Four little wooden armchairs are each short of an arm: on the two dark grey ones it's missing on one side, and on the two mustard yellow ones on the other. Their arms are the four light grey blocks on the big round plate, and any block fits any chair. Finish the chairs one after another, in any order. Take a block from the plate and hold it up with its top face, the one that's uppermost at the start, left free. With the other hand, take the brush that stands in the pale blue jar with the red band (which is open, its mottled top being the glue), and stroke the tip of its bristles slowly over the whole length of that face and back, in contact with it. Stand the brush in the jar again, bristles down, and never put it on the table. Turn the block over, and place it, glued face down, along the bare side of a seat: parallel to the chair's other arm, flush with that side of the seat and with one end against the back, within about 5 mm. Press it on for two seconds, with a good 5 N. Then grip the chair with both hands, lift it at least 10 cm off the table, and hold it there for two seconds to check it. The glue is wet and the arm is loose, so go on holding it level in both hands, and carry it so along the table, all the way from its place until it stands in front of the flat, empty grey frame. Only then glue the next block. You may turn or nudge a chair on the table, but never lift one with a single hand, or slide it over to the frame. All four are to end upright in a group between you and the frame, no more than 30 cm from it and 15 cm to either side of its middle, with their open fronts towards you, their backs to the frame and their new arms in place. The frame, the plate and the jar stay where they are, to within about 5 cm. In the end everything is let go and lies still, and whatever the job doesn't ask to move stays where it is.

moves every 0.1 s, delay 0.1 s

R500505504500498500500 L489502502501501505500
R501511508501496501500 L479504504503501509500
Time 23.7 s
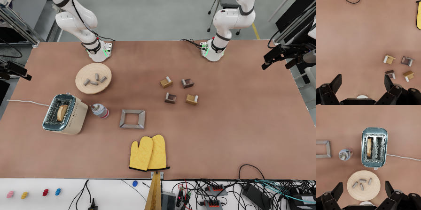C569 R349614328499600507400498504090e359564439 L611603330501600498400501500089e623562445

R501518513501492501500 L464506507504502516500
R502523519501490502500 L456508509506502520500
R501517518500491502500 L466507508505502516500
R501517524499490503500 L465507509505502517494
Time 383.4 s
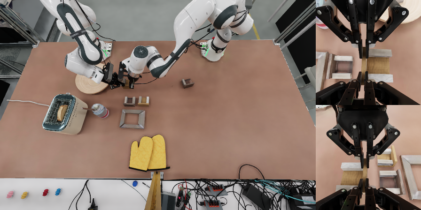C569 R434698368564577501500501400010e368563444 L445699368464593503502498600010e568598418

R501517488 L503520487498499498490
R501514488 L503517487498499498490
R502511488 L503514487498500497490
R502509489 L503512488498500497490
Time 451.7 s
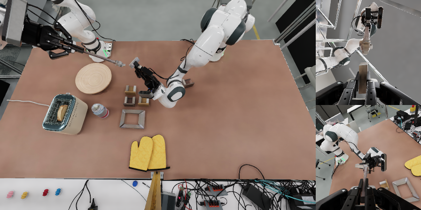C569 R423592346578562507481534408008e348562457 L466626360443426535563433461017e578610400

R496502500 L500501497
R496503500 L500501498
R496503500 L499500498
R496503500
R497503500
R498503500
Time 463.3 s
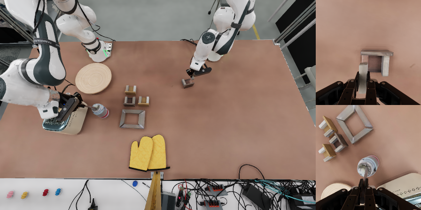C569 R384673318516597517444523420008e375573421 L564711394500600499404500472017e615561458

R505537495499500497493
R505525494499500497493
R504517493499500496493
R505511492499500496519
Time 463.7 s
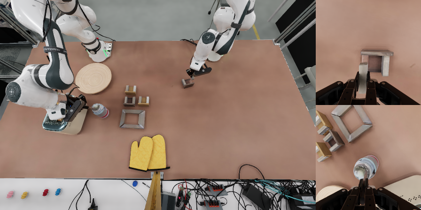C569 R384681319515597517445523420008e377574420 L564711394500600499404500472017e615561458

R504509492499500496519
R504508492499500496519
R504508492499500496507
R502508491499501497500
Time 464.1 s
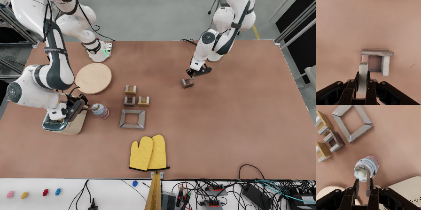C569 R385682319516597517445523420027e377574420 L564711394500600499404500472017e615561458

R500507492
R499504494
R500501496
R502498496
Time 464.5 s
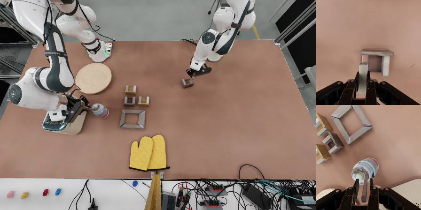C569 R385684318518597517445524420027e377575418 L564711394500600499404500472017e615561458

R502496497
R501497498
R500498499501500500518 L500508498
R500500501501500500518 L502517496501501500490
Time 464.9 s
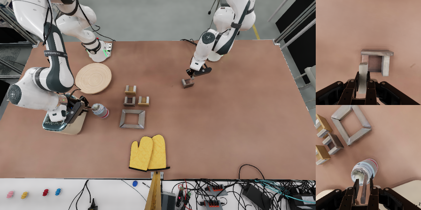C569 R386684317518597516445523420027e377575418 L564711394500600499404500472017e615561458

R498493500501500500517 L502525494
R497485499 L502531491
R495472497 L501531491
R493464496 L499529491
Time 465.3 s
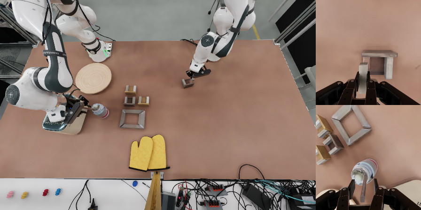C569 R385682316519597516445524420044e377575418 L566716394501600500403501475017e613562452

R493468498 L497520492
R492469500 L496513493
R491472502 L497508493
R491473504 L498505493
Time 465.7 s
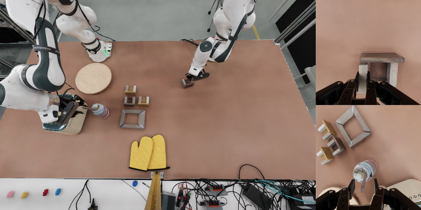C569 R385674314520597516446525419044e376575417 L566722393501600502403502475017e611563443

R490475504501501503500 L499504494498498501490
R491479506501501503500e499495507 L499503494498498501490
R491482506501501503500 L499503494
R491484507501501503500 L498504494
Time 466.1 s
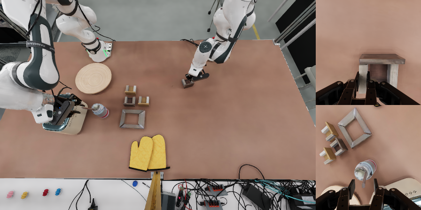C569 R384668312521596516447525419044e375575417 L566723393502600501403502475017e611564441

R493485506501501503500 L498505495
R494485506501501503500 L498505495
R495485505501501503500 L498506495
R495487506501501503500 L498505495
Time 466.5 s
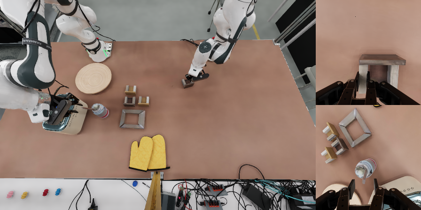C569 R383665312521596517447525419044e375575417 L566724392502600501403502475017e611564440

R495490506500501503500 L498504495
R495493506500501503500 L498502495
R495495507501501503500 L498502495
R495495507501501503500 L498501496
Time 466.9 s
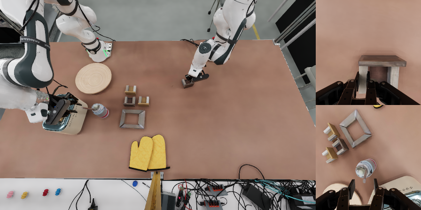C569 R383664312521596516447525419044e375575417 L566725392501600501403501474017e610564439

R495495507501501503500 L499501498
R495495506500501503500
R496496506500501503500
R498496505
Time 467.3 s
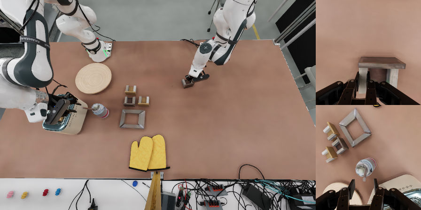C569 R382663312519597517446525420044e375575418 L566725391501600500404501473017e611565438

R499498505
R499500505
R499502504
R499502503
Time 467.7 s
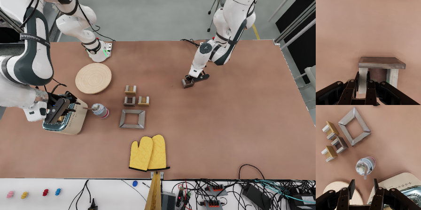C569 R382662313518597517445524420044e375575419 L566725391501600500404500473017e611565438

R500502501
hold
hold
R501500498
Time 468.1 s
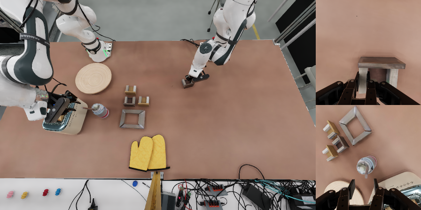C569 R381662314518597517445525420044e375574419 L566725391500600500404500473017e611565438

R501500498
hold
hold
hold
hold
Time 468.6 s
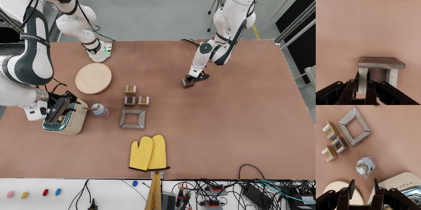C569 R382662314518597517445524420044e375574419 L565725391500600500404500473017e611565438

hold
L500502501
L500504501
L500506500
L500508500
L501509499
L501510499
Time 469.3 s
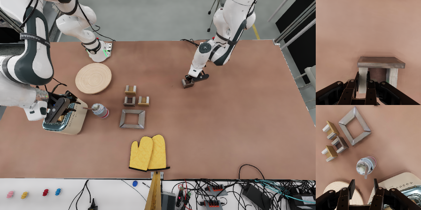C569 R382662314518597517445524420044e375574419 L565725391501600499404501474017e610565438

L501510499
L501510499
L501510499
L501510499
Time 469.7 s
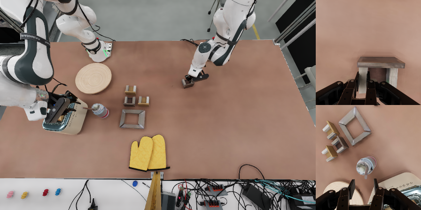C569 R382662314518597517445524420044e375574419 L565725391501600498404501474017e610565438

L501510499
L501510499
L501510499
L501510499
L501510499
L501510499
L501510499
L501510499
L501510499
L501510499
L501510499
L501510499
L501510499
L501510499
L501510499
L501510499
L501510499
L501510499
L501510499
L501510499
L501510499
L501510499
L501510499
L501510499
L501506499
L501502499
L501502499502499501531
L501502499502499501531
L501502499502499501531
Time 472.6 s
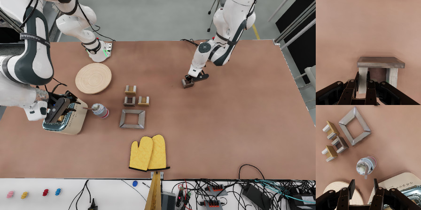C569 R382662314518597517445524420044e375574419 L565725391501600498403501474021e610565437

L501501499501499501522
L501499497501499501510
L502497496
L503497496
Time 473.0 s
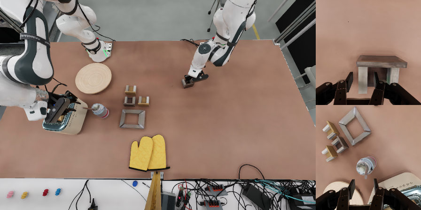C569 R382662314518597517445524420044e375574419 L565726392500600500404500473048e610565436

L503497497
L502497499
L502497500
L501497501
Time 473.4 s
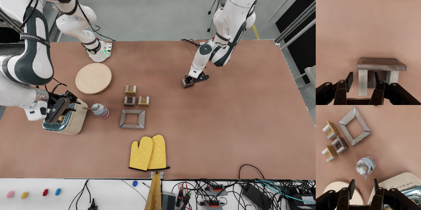C569 R382662314518597517445524420044e375574419 L565726391500600500404500473048e610565436

L501498501
R511503504499498499500 L502484502
R523505509499496497500 L504471504
R535508514498495495500 L505460504499504499500
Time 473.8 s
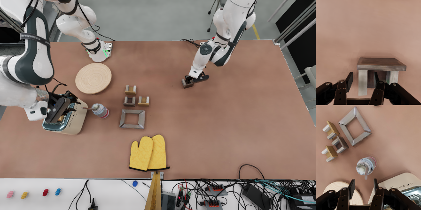C569 R383663314519597516446524419044e375574420 L565725391499600501404500472048e611565438

R543509519497494494500 L506452504497507499500
R546509520497494494500 L507452505496508499500
R547508522497494493500 L508463506495511500500
R547508522497494492500 L509475506495514500500
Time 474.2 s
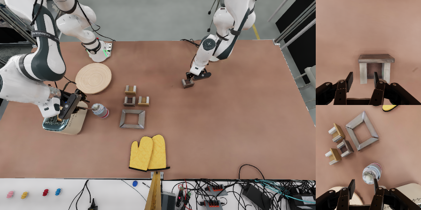C569 R394666318521597515452524415044e375572423 L565714390498600501402499479048e613562451

R547508522497495491500 L510486505496516500500
R535506516498497492500 L509494505497512500500
R537506516498497492500 L507497503498512500500
R540506516498497491500 L505497502498513501500
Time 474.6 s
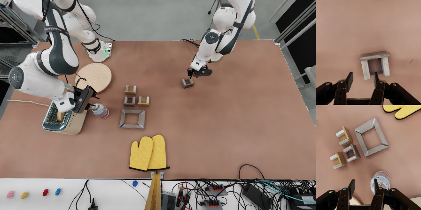C569 R406668323523596514459523412044e375570428 L566709390498600497400498493048e616561459

R547507517498496490500 L504496501497516501500
R538505514499498491500 L503496501497512501500
R539505514499498491500 L503496500496512502500
R540505514498497490500 L503497500496514502500
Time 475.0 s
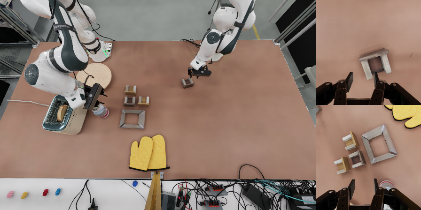C569 R416671328527595513465522409044e375569430 L567709390497600497400497507048e617561460

R546506516498496490500 L503497499495516502500
R537505513499498491500 L503498500496512502500
R538505514499498491500 L503498500496512502500
R540506514499497491500 L503498500496514502500
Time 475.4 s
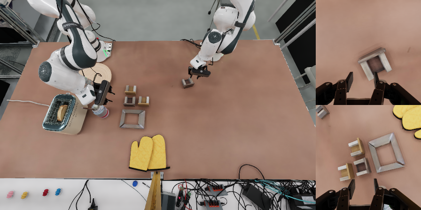C569 R427673332531594512471522407044e376568432 L567708389494600495402495521048e618561460

R545507516498497490500 L503498500495516502500
R536505513499498492500 L503498501496512502500
R537505513499498492500 L503498501496512502500
R539505514499497491500 L503498500496513502500
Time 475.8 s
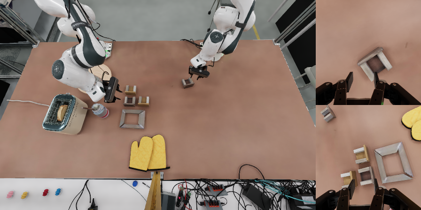C569 R438675336535593512477521405044e378568433 L567708388492599494407495535048e619561459

R544506515499497490500 L503498499495516502500
R535505512499498491500 L502499500496512501500
R536506512499498492500 L502499501496512501500
R539507512499498492500 L502499501496513502500
